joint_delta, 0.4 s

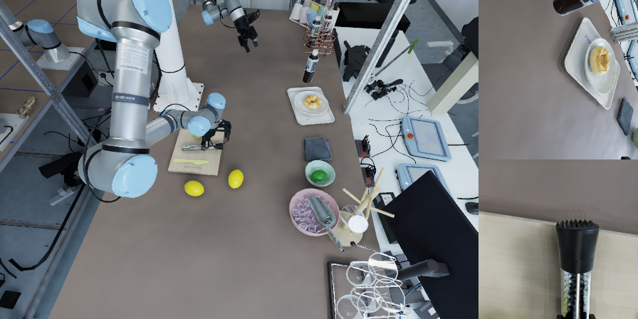R joints 24 -98 117 -76 120 61, 203 -389 41, -27 -4 -96, 15 -99 0, 27. L joints -26 -96 -119 -139 -86 -119, 412 188 223, 49 -51 -71, 49 -51 70, 88. Camera 428 -1129 1017, -3 57 -82, 100 8 1

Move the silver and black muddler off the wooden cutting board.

R575524539397539424473 L500500500500500500499
